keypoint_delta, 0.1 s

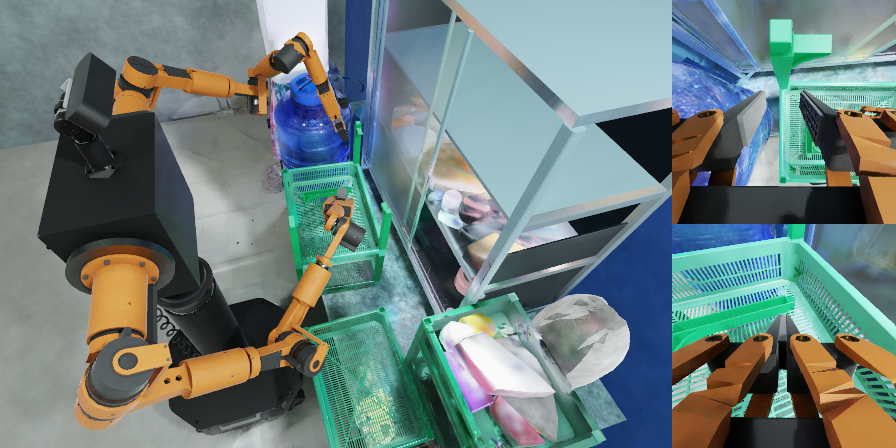R 26 964 834, 13 62 78, 99 0 -16, 0. L 22 804 972, 32 94 7, 19 1 -98, 38. Camera 1195, 0 80 60, 100 0 0

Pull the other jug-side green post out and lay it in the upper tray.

R499498500495498502504498501 L500500500500501496499501505
